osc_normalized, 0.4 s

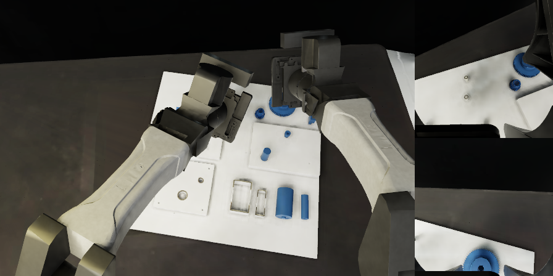R 562 -230 60, 71 2 -70, 4 -100 1, 57. L 510 -71 60, 62 -38 -69, -53 -85 -1, 59. Camera 154 -14 735, 42 -4 -91, -7 -100 1

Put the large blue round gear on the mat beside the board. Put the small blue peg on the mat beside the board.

[-0.004, -0.002, -0.068, -0.002, 0.012, 0.003, -0.55, -0.003, 0.000, -0.087, 0.000, 0.000, 0.000, -0.58]
